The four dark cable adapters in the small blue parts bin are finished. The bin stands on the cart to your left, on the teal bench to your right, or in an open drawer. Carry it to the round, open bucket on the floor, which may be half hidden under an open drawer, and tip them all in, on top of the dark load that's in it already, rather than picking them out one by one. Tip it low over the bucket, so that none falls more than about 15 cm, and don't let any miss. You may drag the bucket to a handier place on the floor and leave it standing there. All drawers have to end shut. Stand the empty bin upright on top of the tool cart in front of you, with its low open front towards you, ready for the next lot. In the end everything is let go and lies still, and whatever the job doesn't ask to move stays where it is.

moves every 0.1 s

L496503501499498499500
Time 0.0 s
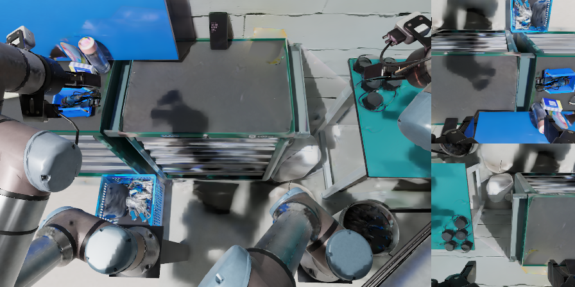C568 R588634347502587548400500504088 L408636350501588548400499504088

L492506503498496499500
L480516507494490499500
L470524511491485499500
L454537516486478498490
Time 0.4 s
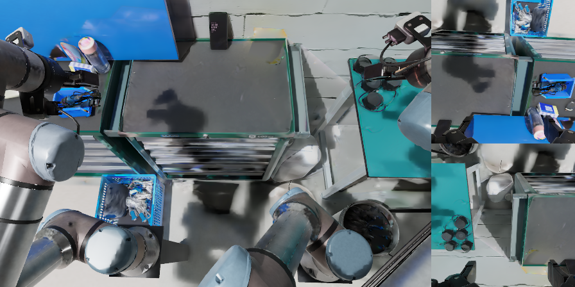C568 R588634347502587548400500504088 L404640352498589545400500497088

L442546520482471497490
L432555523479466494484
L425560525477462493484
L423562525477460490486
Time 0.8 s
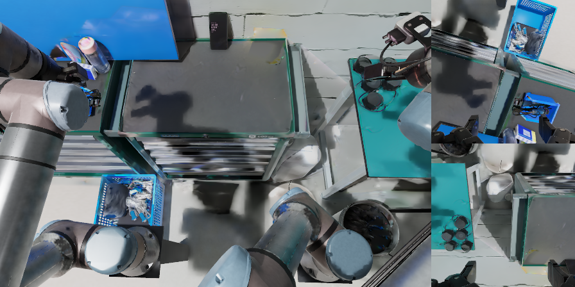C568 R588634347502587548400500504088 L389652358492596528404500471075

L422563525477459489489
L423562525478459486487
L424562525479458485488
L426560525480458483487
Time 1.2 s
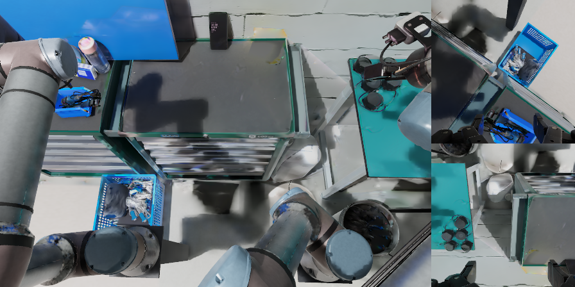C568 R588634347502587548400500504088 L374665364494599509417500444066

L427559525481458481488
L429558525483458480487
L431557525485458478488
L432555525487458477486
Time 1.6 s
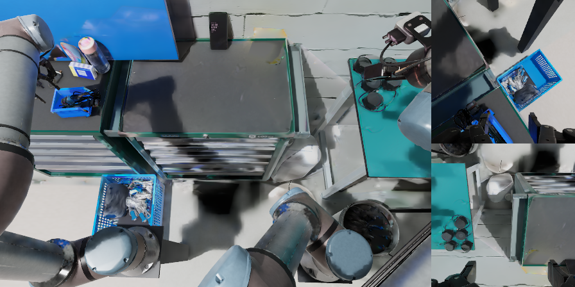C568 R588634347502587548400500504088 L355680372512599493445500416052

L434554525489458476487
L436551524492459476486
L438549524493459476487
L445544521496463478488
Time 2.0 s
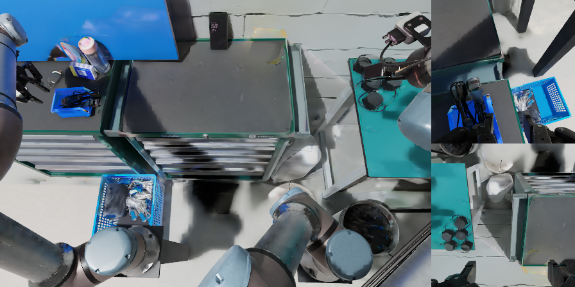C568 R588634347502587548400500504088 L340692378534594492477501403039

L451538519497467480490
L462529514499475484493
L471522511499481488494
L481514507500488492500
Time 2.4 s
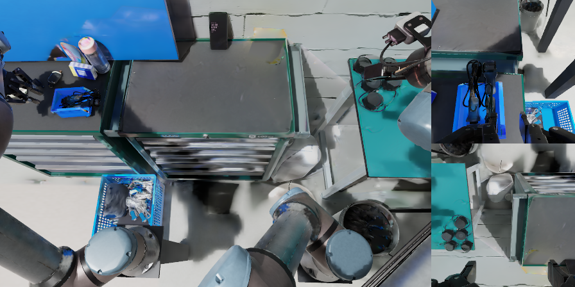C568 R588634347502587548400500504088 L330700383547588500500500400031

L489509504500493496500
L494505502500496498500
L497503501
L498501501
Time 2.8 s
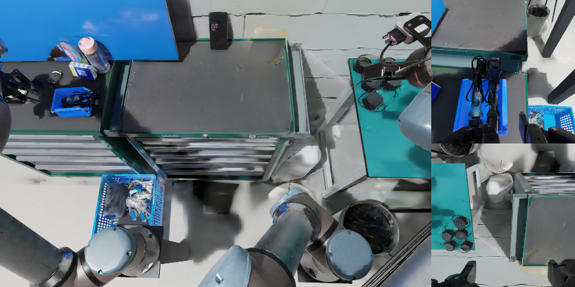C568 R588634347502587548400500504088 L328701383550587502504500400030

hold
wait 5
L505506500
L509511500
L521526501
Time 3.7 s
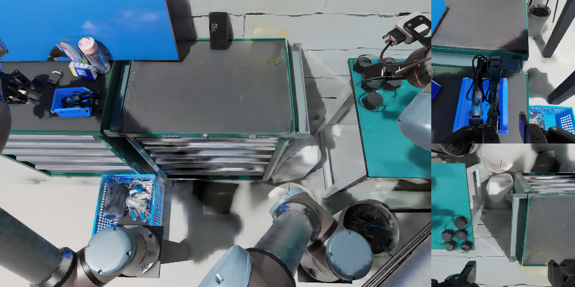C568 R588634347502587548400500504088 L328703383550587502505500400030

L531539503
L539548504
L544554504
L540551503
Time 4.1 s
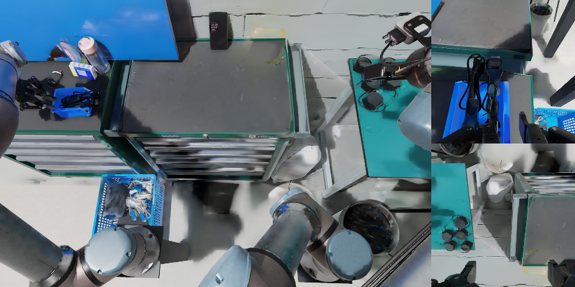C568 R588634347502587548400500504088 L337714384550587502505500400030

L536546503
L528537502
L522529501
L515522501
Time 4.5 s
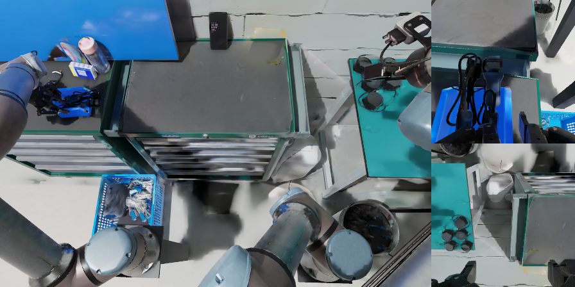C568 R588634347502587548400500504088 L344723384550587503505500400030

L511516500
L507510500500499500470
L505506500500499500470
L503503500500500500470
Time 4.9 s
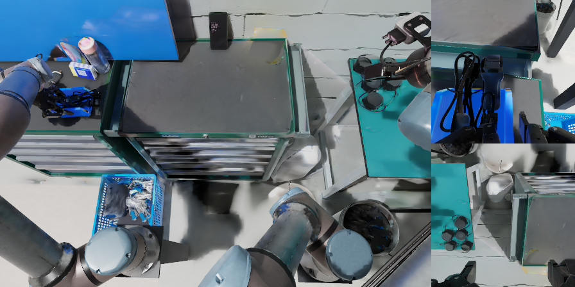C568 R588634347502587548400500504088 L345726385550587503505500400024

L502501500
L502501498499500500483
L501501499499500500490
L501497499499500500490
L501494499499500500490
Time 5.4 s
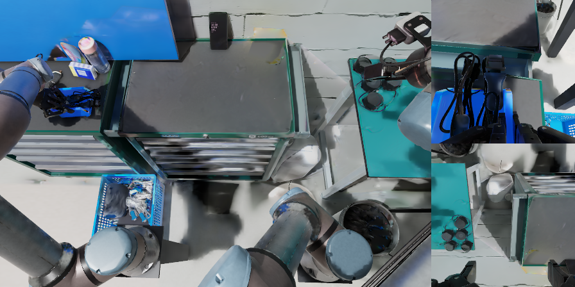C568 R588634347502587548400500504088 L346726385550587503505500400011

L501482499
L501470499
L500456501
L500448501
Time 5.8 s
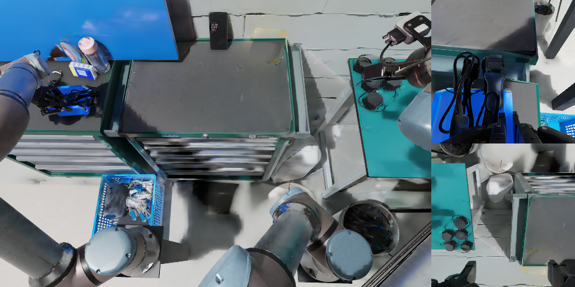C568 R588634347502587548400500504088 L346721384550587502505499400011

L500452501
L500458500
L500471500
L500481500
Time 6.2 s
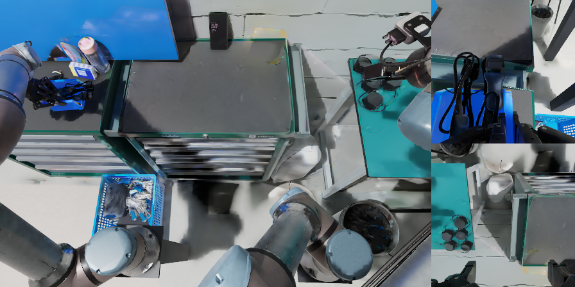C568 R588634347502587548400500504088 L346711384550587502505499400011

L500488500
L500493501
L500495501
L500496501
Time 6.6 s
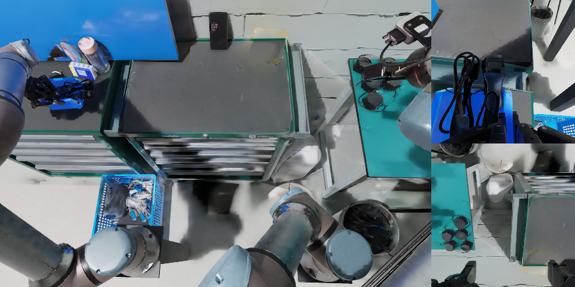C568 R588634347502587548400500504088 L346709384550587502505499400011

L500498501
hold
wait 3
L506501500500501499490
L511501500500502499490
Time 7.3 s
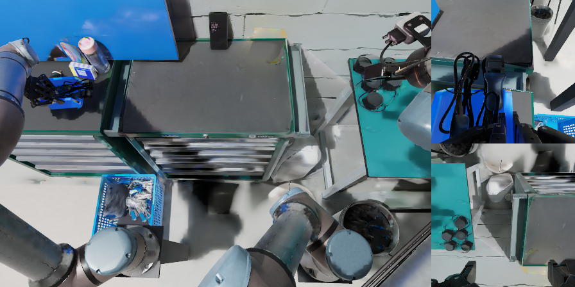C568 R588634347502587548400500504088 L346709385550587502505499400011

L527502500500505499490
L542502501500508500490
L563502502500511500490
L580502502500514500490
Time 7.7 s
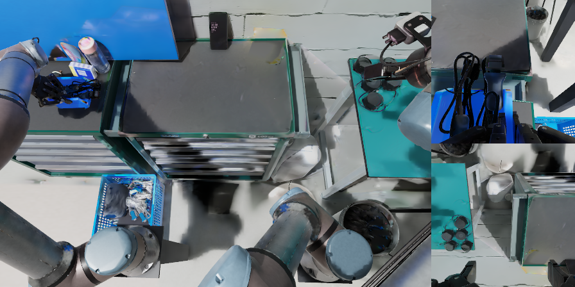C568 R588634347502587548400500504088 L355709385550587499499500400011

L594502502500517500490
L603503502500519500490
L608503502500521500490
L610503502500521500490
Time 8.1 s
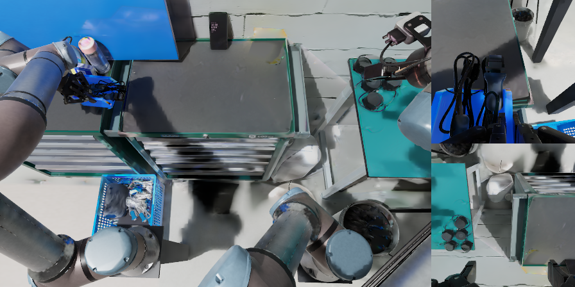C568 R588634347502587548400500504088 L379710385549587492484500401011

L611503502500522500490
L612502502500522500490
L612503502500523500490
L612503502500523500490
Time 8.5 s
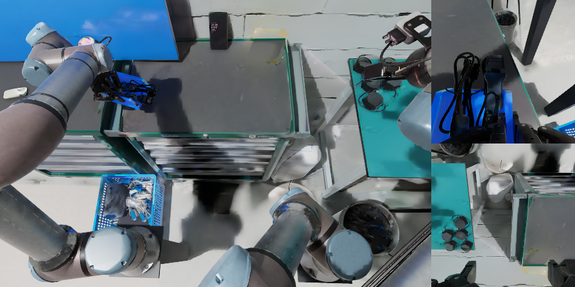C568 R588634347502587548400500504088 L406710385547587483466500406011

L612503502500523500490
L612504502500523500490
L612505501500523500490
L612505501500524500490
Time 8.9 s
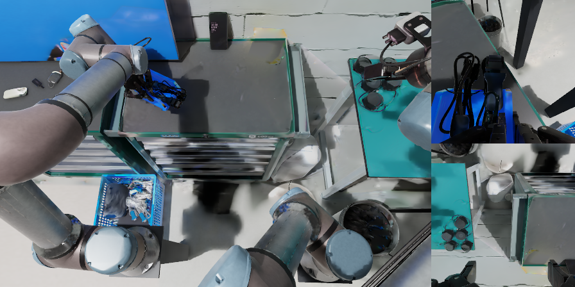C568 R588634347502587548400500504088 L433711385543587475449500414011

L612507501500523500490
L612508502500523500490
L612509503499522500490
L612510503499522500490
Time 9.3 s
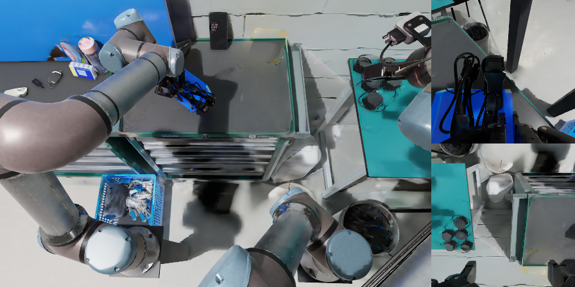C568 R588634347502587548400500504088 L459712385537587467433500426011

L612512503499521500490
L612513502499520500490
L612514502500519500490
L611514502500519500490
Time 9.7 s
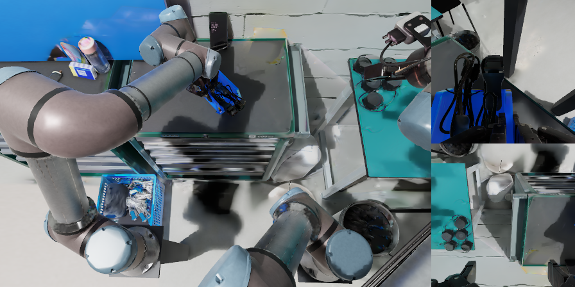C568 R588634347502587548400500504088 L486715385531587461421500438011

L602517502500517500490
L593520502499515500490
L574524501499512500490
L558527500499509500490
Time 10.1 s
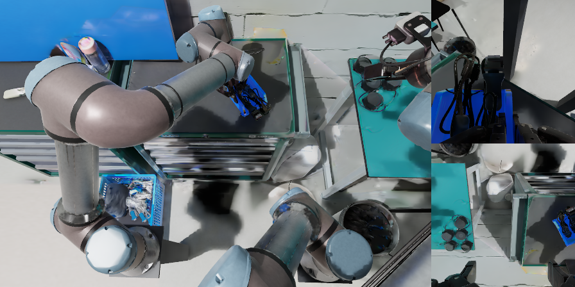C568 R588634347502587548400500504088 L507718385526587458415500448011

L538526500500506500490
L523524500500504500490
L512519500
L506515500
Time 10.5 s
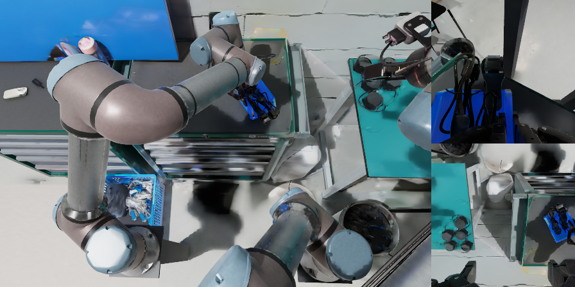C568 R588634347502587548400500504088 L516723385524587456412500452011

L502510500
L501507500
L500505500
L500504499
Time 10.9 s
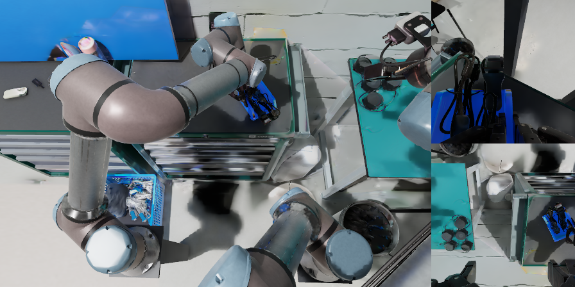C568 R588634347502587548400500504088 L517725385524587456412501453011

L499503499
L499502499
hold
hold
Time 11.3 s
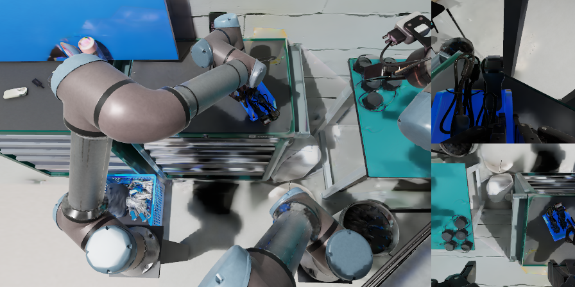C568 R588634347502587548400500504088 L517726385524587456412500453011

hold
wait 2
R496503503498499500500 L500499501500500500521
R492506505496498500500 L500499501500500500521
R482516512491496500491 L500499501500500500522
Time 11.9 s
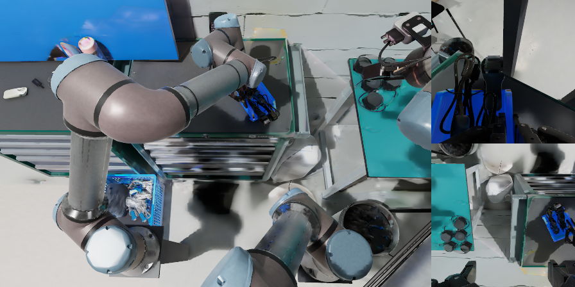C568 R587635348502588547400500503088 L517726385524587456412500453014

R472524519487494500491 L500499501500500500522
R457537529481490499482 L499495503500500500515
R445548537476488498482 L498491505
R435557543473485497483 L492479509
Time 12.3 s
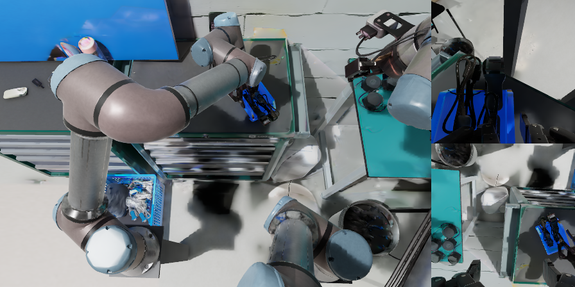C568 R579643354498594534400500496074 L516725385524587456412500453032

R429563547471484496483 L486469513
R424567549470483495485 L471462509500499500509
R422569550470483494486 L458457504501498501509
R420569550471484492487 L439460489501496501519
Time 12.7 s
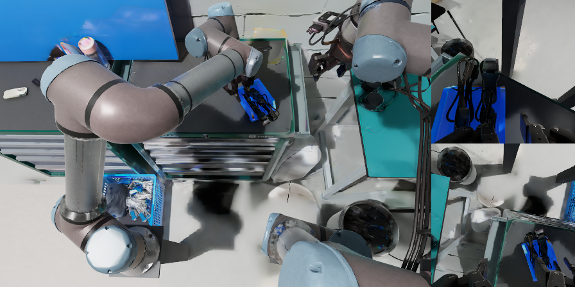C568 R562658366498599510402499483059 L511717388524587456412500452036

R419569549471484492488 L424464477502495501519
R418569549472485491488 L412466465502493501525
R417568549473485490489 L405467459502493501523
R416568548474486490489 L402469454502492501527
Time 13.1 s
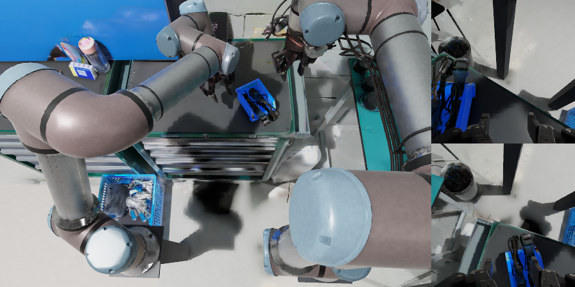C568 R543674379504599486405500470047 L491708382525587459415500448057

R416567548474486489489 L401472451502492501525
R416566546476487489490 L407480451502492502524
R417564545476487489491 L413487452502493502520
R425557540479489489492 L431494460501495501514
